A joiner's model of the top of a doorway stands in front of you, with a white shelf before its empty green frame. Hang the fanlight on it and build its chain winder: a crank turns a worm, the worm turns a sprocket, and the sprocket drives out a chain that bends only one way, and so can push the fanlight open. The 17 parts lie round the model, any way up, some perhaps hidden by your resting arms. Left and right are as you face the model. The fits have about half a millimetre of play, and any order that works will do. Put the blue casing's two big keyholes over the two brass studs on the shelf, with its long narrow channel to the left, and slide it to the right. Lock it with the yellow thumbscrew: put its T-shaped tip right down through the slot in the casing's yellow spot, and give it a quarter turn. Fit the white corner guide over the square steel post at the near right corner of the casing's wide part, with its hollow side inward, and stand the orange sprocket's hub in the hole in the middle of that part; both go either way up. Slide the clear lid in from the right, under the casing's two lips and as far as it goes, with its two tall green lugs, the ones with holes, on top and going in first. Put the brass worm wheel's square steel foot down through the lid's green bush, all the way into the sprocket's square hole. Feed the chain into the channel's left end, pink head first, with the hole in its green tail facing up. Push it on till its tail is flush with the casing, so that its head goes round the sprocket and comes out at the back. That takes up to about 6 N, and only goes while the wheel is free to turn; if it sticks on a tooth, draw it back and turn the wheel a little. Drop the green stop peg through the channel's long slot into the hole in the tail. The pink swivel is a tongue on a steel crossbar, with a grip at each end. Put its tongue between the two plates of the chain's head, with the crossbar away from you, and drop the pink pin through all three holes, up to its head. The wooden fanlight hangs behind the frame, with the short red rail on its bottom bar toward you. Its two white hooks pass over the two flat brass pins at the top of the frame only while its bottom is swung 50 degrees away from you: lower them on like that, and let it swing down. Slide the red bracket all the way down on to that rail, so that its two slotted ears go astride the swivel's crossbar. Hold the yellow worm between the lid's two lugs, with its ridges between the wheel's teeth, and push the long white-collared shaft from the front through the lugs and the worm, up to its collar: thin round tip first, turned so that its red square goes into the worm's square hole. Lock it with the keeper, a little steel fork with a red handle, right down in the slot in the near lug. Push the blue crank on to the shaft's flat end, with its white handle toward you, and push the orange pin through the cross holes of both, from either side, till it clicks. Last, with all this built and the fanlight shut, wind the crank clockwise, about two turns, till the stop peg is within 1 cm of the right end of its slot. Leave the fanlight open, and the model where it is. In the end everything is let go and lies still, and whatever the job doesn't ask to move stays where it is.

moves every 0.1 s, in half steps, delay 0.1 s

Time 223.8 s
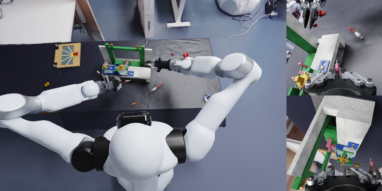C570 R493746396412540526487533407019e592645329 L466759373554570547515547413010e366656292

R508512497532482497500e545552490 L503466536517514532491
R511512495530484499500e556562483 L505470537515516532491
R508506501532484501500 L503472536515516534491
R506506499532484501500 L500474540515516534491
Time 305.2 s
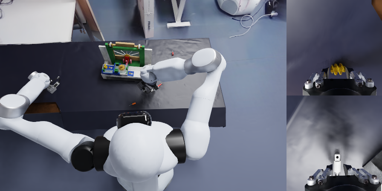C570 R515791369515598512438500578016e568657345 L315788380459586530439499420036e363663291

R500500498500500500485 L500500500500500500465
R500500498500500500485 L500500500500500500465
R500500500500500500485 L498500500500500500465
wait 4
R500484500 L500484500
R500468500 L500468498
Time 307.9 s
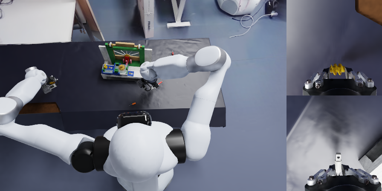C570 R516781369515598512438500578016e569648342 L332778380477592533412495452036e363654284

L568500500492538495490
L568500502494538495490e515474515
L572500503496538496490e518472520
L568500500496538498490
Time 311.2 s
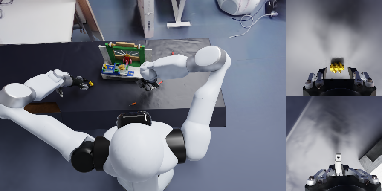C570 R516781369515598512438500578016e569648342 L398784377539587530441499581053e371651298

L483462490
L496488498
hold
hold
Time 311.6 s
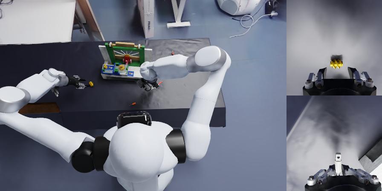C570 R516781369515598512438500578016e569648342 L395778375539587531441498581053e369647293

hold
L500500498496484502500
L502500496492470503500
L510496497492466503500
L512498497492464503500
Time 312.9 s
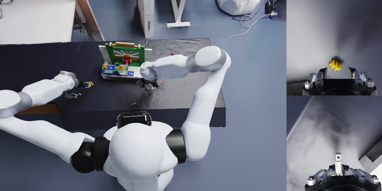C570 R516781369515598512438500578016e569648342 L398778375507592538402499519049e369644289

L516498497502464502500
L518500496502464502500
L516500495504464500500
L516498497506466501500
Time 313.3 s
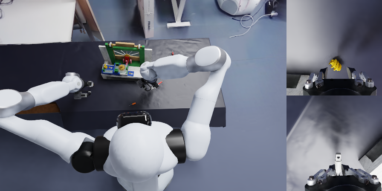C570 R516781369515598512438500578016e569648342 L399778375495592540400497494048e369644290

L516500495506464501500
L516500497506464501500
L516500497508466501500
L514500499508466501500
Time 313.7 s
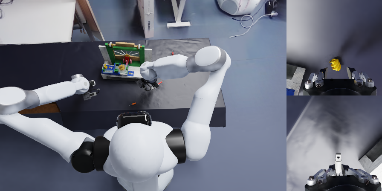C570 R516781369515598512438500578016e569648342 L400778375483589542406497466048e370646294

L514502495508466499500
L512500499510464499500
L510502497506480501500
L510502499
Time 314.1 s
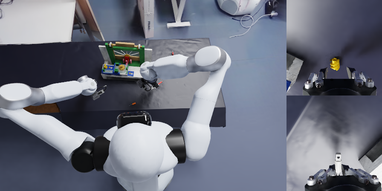C570 R516781369515598512438500578016e569648342 L401778375472587542417500444048e372649299

hold
hold
hold
L497514510
L494526518
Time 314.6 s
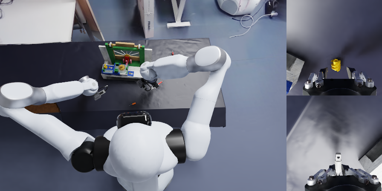C570 R516781369515598512438500578016e569648342 L402778375472586542417500444048e373650301

L490530519502498502500
L493520513
L495516510
L493512511
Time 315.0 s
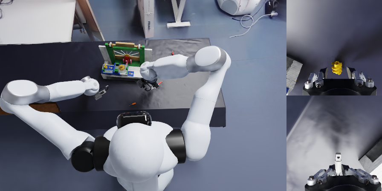C570 R516781369515598512438500578016e569648342 L401784377471586542418500443048e375653305

L493512509
L495512510
L495514510
L495512510
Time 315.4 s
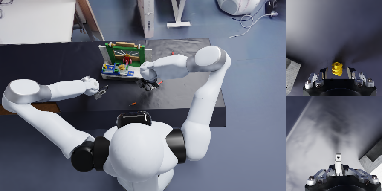C570 R516781369515598512438500578016e569648342 L400786379471586542418500443048e375654306

L495510506
L498504504
L498500504
L498500504
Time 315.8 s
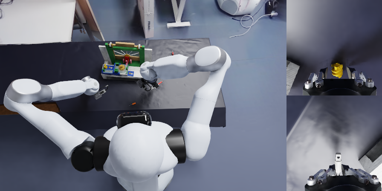C570 R516781369515598512438500578016e569648342 L399788379471586542418500443048e375655307

hold
hold
hold
L500500500500498500460
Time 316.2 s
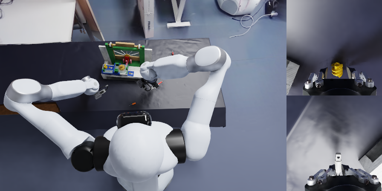C570 R516781369515598512438500578016e569648342 L399787380471586542418500443048e375655307

L500500500500498500460
L500500500500500500464
L500500500500500500474
L500500500500500500474
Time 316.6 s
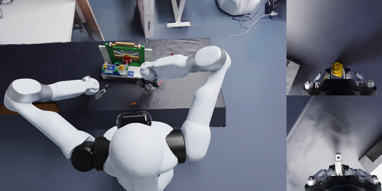C570 R516781369515598512438500578016e569648342 L399787380471586542418500443027e375655307

L498500500500500502474
L498484500
L500468500
L502450500
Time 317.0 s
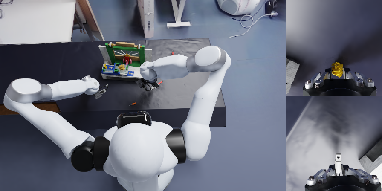C570 R516781369515598512438500578016e569648342 L399786380470586542418499443027e375654306

L502442498
L502462500
L502486500
L500500496
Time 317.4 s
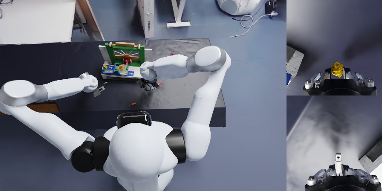C570 R516781369515598512438500578016e569648342 L399777380470585543418499443027e374649302

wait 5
R485496489503494508490 L512474503501504492490
R472492477506488519490 L523446508501510486490
R469490467506486521490 L527428517505512484490
R465488469508488521490e530486483 L533432517506512482490
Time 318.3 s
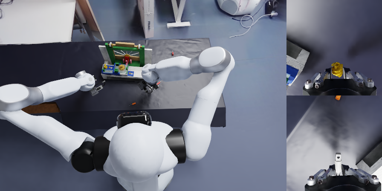C570 R512781367506599516434492575016e573648341 L402771380478587543415505447027e371647296

R459486470508486523490e524484484 L537436517506514480490
R466488473508488521490 L536438519506514482490
R462488474510488521490 L542440524506516480490
R452486473510486523490 L550442525508516477490
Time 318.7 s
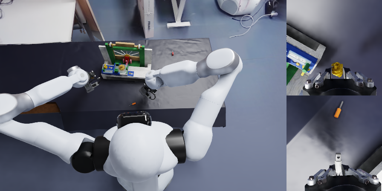C570 R503778362489597522430476567016e579646337 L410759383494588547412517457027e367645286

R458488478508488519490 L536454523508512483490
R456488480508488521490e513500493 L540462524506514480490
R442482481512486527490e513504495 L554460529508518477490
R463488485508490517490 L534470525507510485490
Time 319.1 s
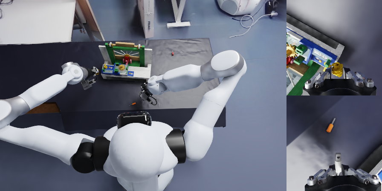C570 R491774358468590529429457556016e583648336 L422749387516585550411535470027e364646281

R459490486510490517490 L538478524506512482490
R441482490516486526490 L556480525506518476490
R461490488508490519490 L530488521505512484490
R461490492508490517490 L532494519505512484490
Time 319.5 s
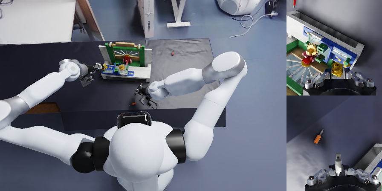C570 R482772356455583532432444547016e585651336 L429745390531580551414546479027e363648281

R442482499516488526490 L550494525508516477490
R461490492508492517490 L532498519505512484490
R460492496508492517490e493518509 L531506517505512484490
R439482504518488526490 L548504523508518477490
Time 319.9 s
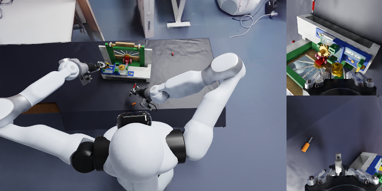C570 R472769356441573535437432537016e586656338 L438744394546573551419558490027e363651284

R462494500511492515490 L529510515505510486490
R463496507511494515490 L525514516505510486490
R442482517518490526490 L542514520510518477490
R465494511511492515490 L523520514505512486490
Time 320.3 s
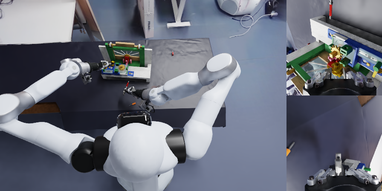C570 R461765357428559537447419525016e584661340 L446745397561562549428570502027e364654289

R464494515513494515490 L503534508500502496490
R448484523520492524490 L505534507502502496490
R466494517513494515490 L504532502
R474496520511496513490 L500514504
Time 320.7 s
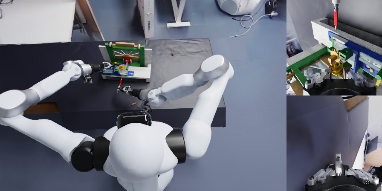C570 R452763359419544538457410513016e581669343 L448751398566558547432573505027e366658294

R468488523514494517490 L500502504
R470496521513494515490
R480496520509498511490
R490502519506500505490
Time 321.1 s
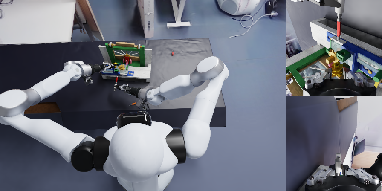C570 R446761363413532538467406503016e578674345 L448752398566558547432573505027e366659295

R496504522
R496502520502500502490e506512499
R496500518e506514497
R500504520502500502490
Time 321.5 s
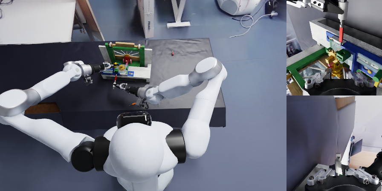C570 R445761366412529538469405502016e578677345 L448752398566558547432573505027e366659295

R500502522
R502504520
R501500512
R499498506
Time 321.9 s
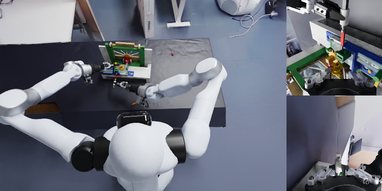C570 R445762369412529538469405501016e578678345 L448752398566558547432573505027e366659295

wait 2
L502500500
hold
L502502500
L500504500
L500506500
L500506502
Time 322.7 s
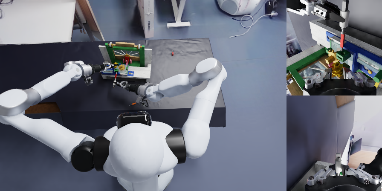C570 R445762369412528538469405501016e578678345 L448753398566558547432573505027e366659295

L500506500
L500506500
L500506500
L500508500
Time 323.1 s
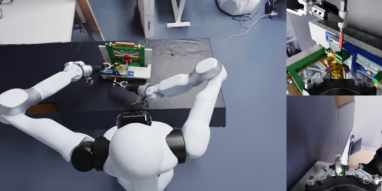C570 R445762369412528538469405501016e578678345 L448754398566558547432573505027e366659296

L500508500
L500508500
L498512500
L500500500
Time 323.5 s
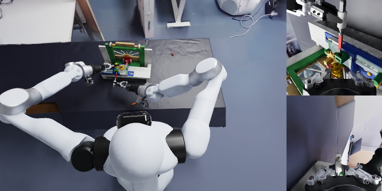C570 R445762369412528538469405501016e578678345 L448755398566558547432573506027e367660296

L500500500
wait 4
L500504500
L498506500
L498506500
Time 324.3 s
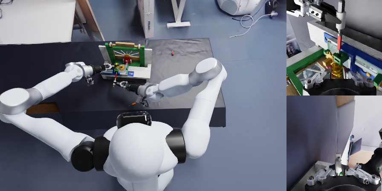C570 R445762369412528538469405501016e578678345 L449755398566558547432573506027e367660297

L498508500
L498508500
L496508500
L496508500
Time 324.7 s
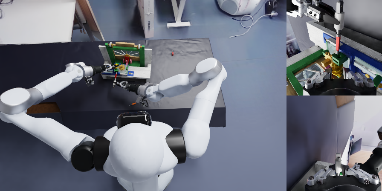C570 R445762369412528538469405501016e578678345 L448757398567558547432573506027e367661297

L496508500
L498506500
hold
hold
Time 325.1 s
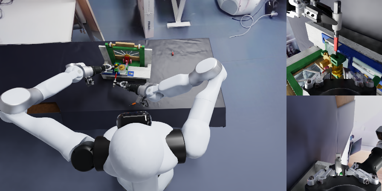C570 R445762369412528538469405501016e578678345 L448757398566558547432573505027e367661297

hold
L500502500
L502504500
L504506500
L504506500
L504504498
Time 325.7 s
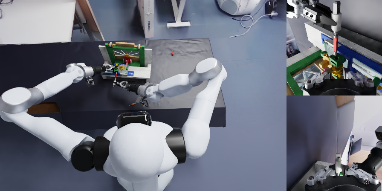C570 R445762369412528538469405501016e578678345 L449758398566558547432573506027e367661298

L504504498
L504502500
hold
hold
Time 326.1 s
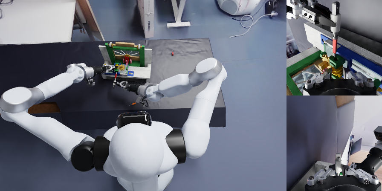C570 R445762369412528538469405501016e578678345 L449759398566558547432573506027e368661298

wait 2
R500500500498498504490
R500498502495494508490 L502498500498500500490
R501500506495494508490
R501498508495496508490
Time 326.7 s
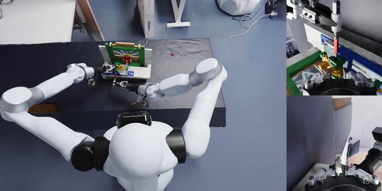C570 R444761369410526535473404502016e579678345 L449759398566558547432573505027e368661299

R501500508
R503500512
R503498512
R503498512
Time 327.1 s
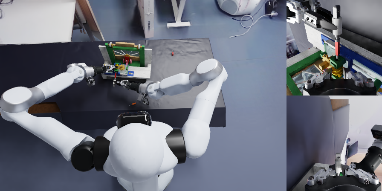C570 R445761371409525534475403503016e579679344 L449759398566558547432573505027e368661299

R501498512
R501498512
R501498512
R501498512
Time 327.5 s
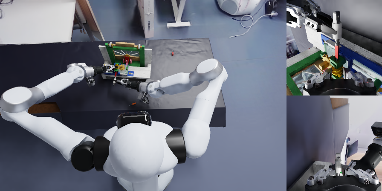C570 R445761373409525534475403503016e579679344 L449759398566558547432573505027e368661299

R501498508
hold
hold
hold
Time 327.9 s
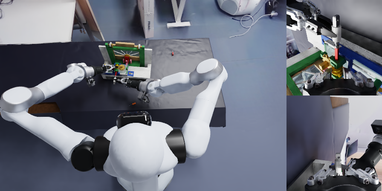C570 R445761374409525534475403503016e579679344 L449759398566559547432573505027e368661299

R500500502500498496490
R500502502503498494490
R500500504
R500504504
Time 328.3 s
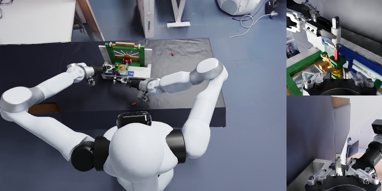C570 R445761375409526533473404502016e579677344 L449759398566559547432573505027e368661299

R501502506
R499502506
R499502506
R499500506
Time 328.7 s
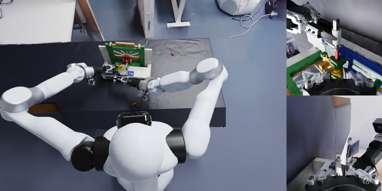C570 R445761377409526533473404502016e579677345 L449759398566559547432573505027e368661299

R499500506
R499500506
R499500506
R499500506
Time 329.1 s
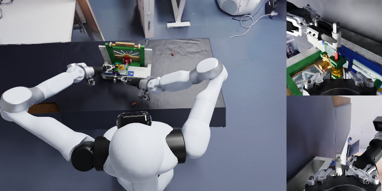C570 R445761378409526533473404502016e579677345 L449759398566559547432573505027e368661299

R499500508
R499500508
R499500508
R501500510
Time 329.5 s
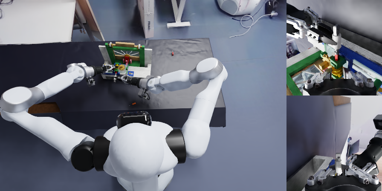C570 R445761379409526533473404502016e578677345 L449759398566559547432573505027e368661299

R501500512
R501500516
R501498514
R503498514
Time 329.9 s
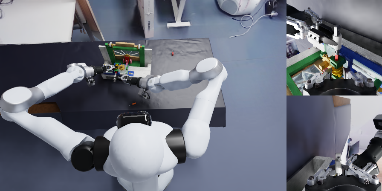C570 R445761380409526533473404502016e578677345 L449759398566558547432573505027e368661299

R501498506
R502500504
R502500504
R500500504
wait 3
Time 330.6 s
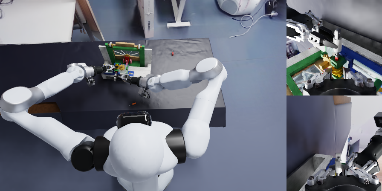C570 R445761381409527533473404502016e578677345 L450759398566558547432573505027e368661299

hold
R500500502498500500490
R502500504496498502490
R501500508
R501500510
R501500510
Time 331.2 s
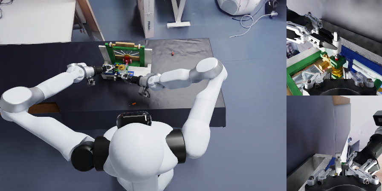C570 R446761382409527532473404503016e578677345 L449759398566559547432573505027e368661299

R501500510
R501500510
R501500512
R501500514
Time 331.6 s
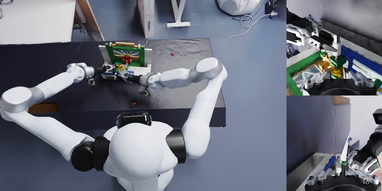C570 R446761383409526531473404503016e578677345 L449759398566559547432573505027e368661299

R500500500
R500500500500500500490
hold
hold
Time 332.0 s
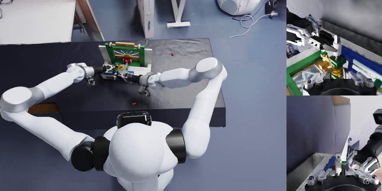C570 R445761383409526531473404503016e578677345 L449759398566559547432573505027e368661299

hold
hold
L500500500500500500514
L500500500500500500508
L500500500500500500506
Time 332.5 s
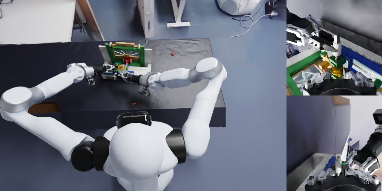C570 R445761383409526531473404503016e578677345 L449759398566558547432573505034e368661299

hold
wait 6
R502500504
R503500508
R503500512
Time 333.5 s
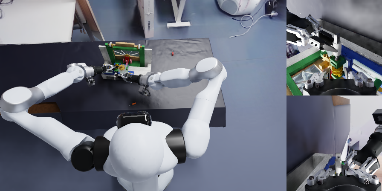C570 R445761383408526530473404504016e578677345 L449759398566558547432573505034e368661299

R505498516
R508496521
R514494523
R509496515
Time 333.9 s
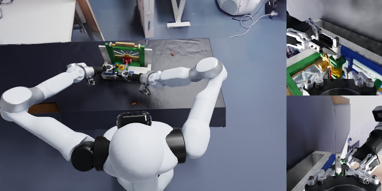C570 R446761385408527530473404504016e578677345 L449759398566558547432573505034e368661299

R505498516
R503500514
R505498513
R504498504
